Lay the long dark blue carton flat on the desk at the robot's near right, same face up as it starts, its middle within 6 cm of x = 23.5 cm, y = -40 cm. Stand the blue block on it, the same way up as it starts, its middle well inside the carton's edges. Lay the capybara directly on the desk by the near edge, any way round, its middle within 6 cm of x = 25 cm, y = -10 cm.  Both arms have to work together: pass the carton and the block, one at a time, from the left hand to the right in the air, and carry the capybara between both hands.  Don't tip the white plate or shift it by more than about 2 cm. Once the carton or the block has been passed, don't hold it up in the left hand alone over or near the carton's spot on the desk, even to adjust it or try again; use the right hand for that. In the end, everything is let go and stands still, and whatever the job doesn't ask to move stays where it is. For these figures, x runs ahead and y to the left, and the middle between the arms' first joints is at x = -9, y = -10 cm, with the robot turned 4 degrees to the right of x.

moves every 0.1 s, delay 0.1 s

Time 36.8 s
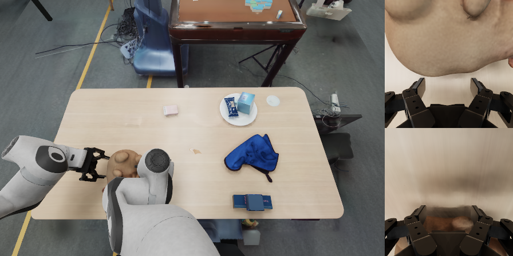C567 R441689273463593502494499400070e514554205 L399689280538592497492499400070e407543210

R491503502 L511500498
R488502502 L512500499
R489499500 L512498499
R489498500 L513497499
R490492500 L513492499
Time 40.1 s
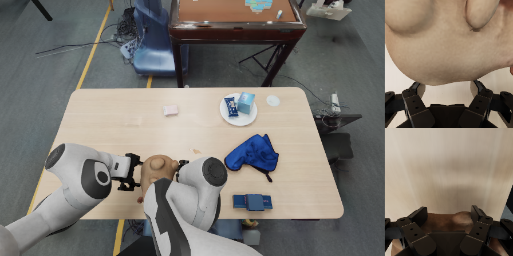C567 R483677264464593502492499400070e533537189 L445676270537593497493500400070e426532192

R523497491 L543499490
R523498492 L543499490
R523501492 L543502490
R522504492 L542505491
R520506492 L539507491
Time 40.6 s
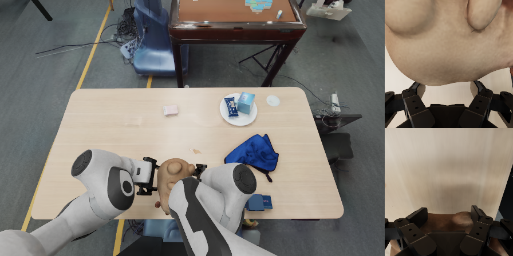C567 R500678260464593502493499400070e538534185 L463677266537593497493500400070e430532191

R509501496 L527504495
R499506499 L518508497
R495511499 L513513498
R497516499 L515516497
R498512501 L515512498
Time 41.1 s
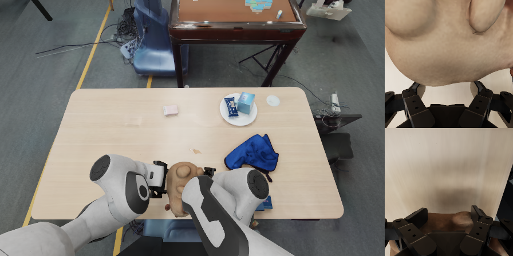C567 R507683257464593502493499400070e540535186 L471682264537593497493499400070e432534196

R495507502 L512505499
R493506501 L510505499
R492507501 L509506499
R492507501 L509506499
R492507501 L509506499
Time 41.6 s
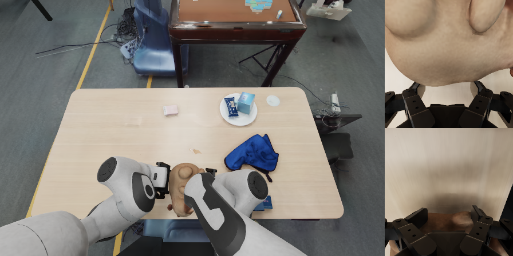C567 R509687257464593502493499400070e539537191 L472687264537593497493500400070e432536201

R491507501 L508506499
R491504502 L508503500
R491501502 L508500500
R492499501 L508498500
R492499500 L508498498
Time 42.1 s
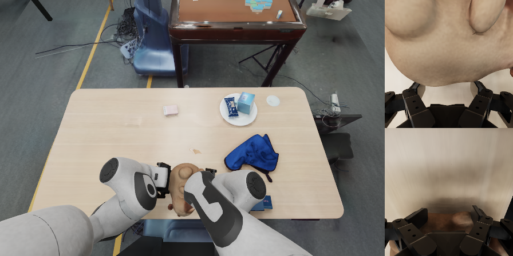C567 R509689257464593502493499400070e538538193 L472689264537593497493500400070e432538204

R492499500 L508498498
R492499500 L508498498
R492499500 L508498498
R492499500 L508498498
R499499499500499501515 L500498500500500499515
R506499498500499501515 L493498501500500499515
R518496496500500501512 L481495501500500500512
R528493496501500500500 L470493502
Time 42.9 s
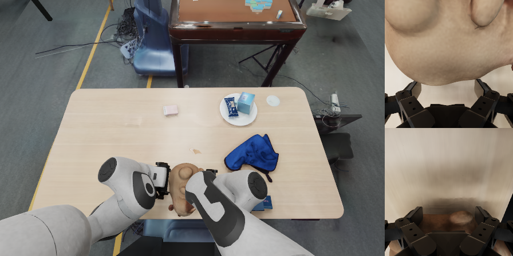C567 R510689257463593502493499400083e539537191 L470689265538593497493500400084e432537202

R531478492500499497500 L465477495500500504500
R528464491500499494500 L466463491500499506500
R525453489499499492500 L469452487500499508500
R525453488499499493500 L470453486500499507500
R527456490499500493500 L468457487499499507500
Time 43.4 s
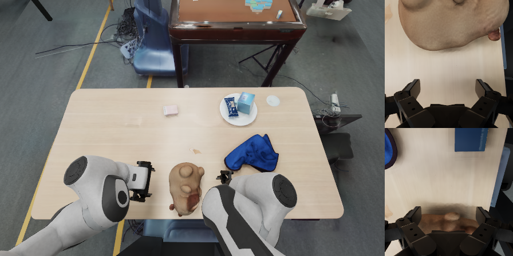C567 R526671252472596501495500400085e546531170 L453671262529596499494500400085e430531179

R527456492500500493500 L468457488500499507500
R525456490499499492500 L469456488500499508500
R525456489499499492500 L470456488500499508500
R515474494499500495500 L482475491499499504500
R505492499 L494493496
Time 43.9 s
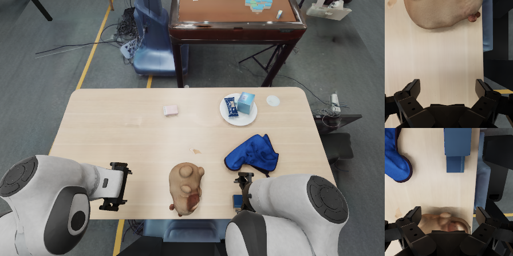C567 R538650248483599501495500400085e550529147 L438649257517598499495500400085e432530155

R498506502 L502506500
R499503503 L501503502
R499498502 L501498501
hold
hold
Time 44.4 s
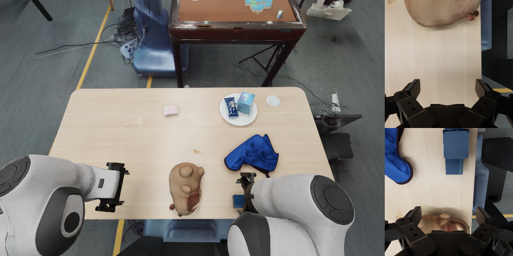C567 R538651248483599500495499400085e549529146 L438651257518598499495500400085e432530153

hold
hold
hold
hold
hold
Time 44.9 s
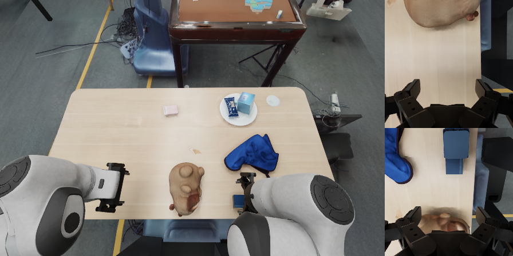C567 R537651248483599500495499400085e549529146 L438651257518598499496500400085e432530153

hold
hold
hold
hold
hold
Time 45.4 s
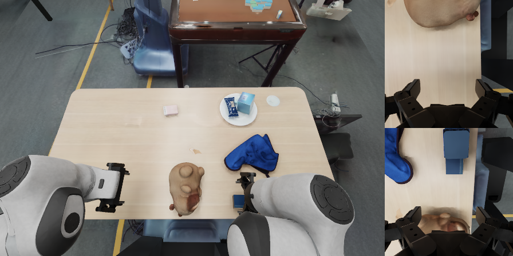C567 R537651248483599500495499400085e549529146 L438651257518598499496500400085e432530153

hold
hold
hold
hold
hold
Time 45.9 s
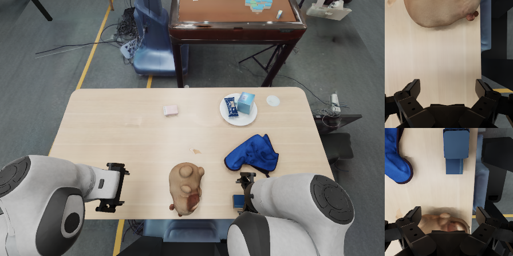C567 R537651248483599500495499400085e549529146 L438651257518598499496500400085e432530153

done
